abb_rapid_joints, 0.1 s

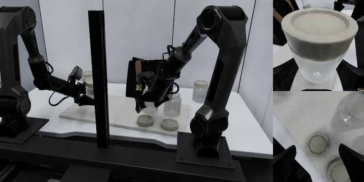R joints 41 85 -30 5 10 -11, 228 -106 93, 37 39 -84, 70 -71 -2, 89. L joints 0 102 -21 72 -59 -4, 256 125 105, 35 -84 -42, -94 -33 -13, 75. Camera -576 -188 487, 92 14 -38, 16 -99 1
T_ROB_R: MoveAbsJ [41.2,85.2,-29.9,4.6,10.0,-10.8], vmax, fine, tool0;
T_ROB_R: g_MoveTo 89.1;
T_ROB_L: MoveAbsJ [0.0,102.1,-21.3,72.4,-58.6,-4.0], vmax, fine, tool0;
T_ROB_L: g_MoveTo 74.7;

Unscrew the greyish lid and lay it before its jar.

T_ROB_R: MoveAbsJ [42.6,82.4,-30.4,-1.7,12.0,-4.0], vmax, fine, tool0;
T_ROB_R: g_MoveTo 95.9;
T_ROB_L: MoveAbsJ [-8.5,96.8,-24.5,67.9,-54.2,-4.9], vmax, fine, tool0;
T_ROB_L: g_MoveTo 62.1;
